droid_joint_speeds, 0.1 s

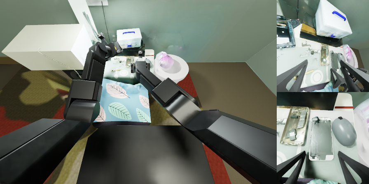R joints -39 -9 41 -52 -20 -37 48, 709 15 18, 64 0 -77, 0 -100 0, 87. L joints 37 -8 -7 69 40 10 -56, 755 180 126, 71 -36 -61, 0 -87 50, 91. Torso joints 320. Base. Camera 218 26 514, 50 1 -87, 0 -100 -1

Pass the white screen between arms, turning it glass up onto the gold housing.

[0.00, 0.00, 0.00, 0.04, -0.02, 0.03, -0.07, 0.13, 0.00, 0.00, 0.00, 0.00, 0.00, 0.00, 0.00, 0.08, 0.000, 0.000, 0.000, 0.00]
